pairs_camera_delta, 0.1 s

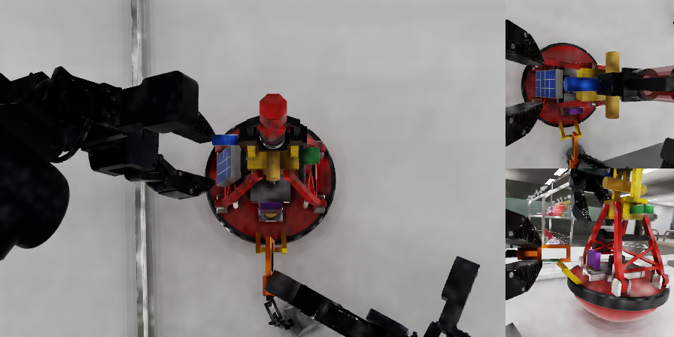R 33 139 957, -84 -43 32, 22 27 94, 16. L -59 -11 949, 57 21 80, 0 97 -25, 46. Camera 1071, 0 -25 -97

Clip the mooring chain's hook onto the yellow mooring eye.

R: position x=-2 y=-6 z=+3 rotation rx=-0.4 ry=+0.3 rz=-0.1 grip=-16 | L: position x=+0 y=+0 z=+0 grip=+1
